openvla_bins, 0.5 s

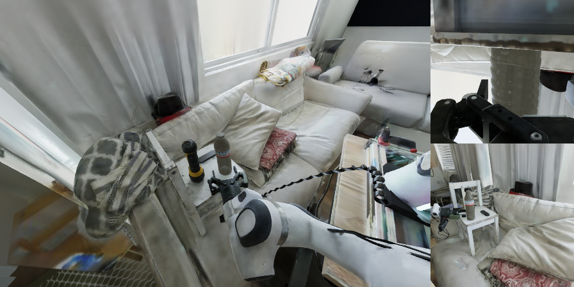R 36 112 582, -17 -53 83, -98 19 -8, 88. Camera 827, -6 -72 -69

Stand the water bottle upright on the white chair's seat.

130 121 86 128 128 128 255
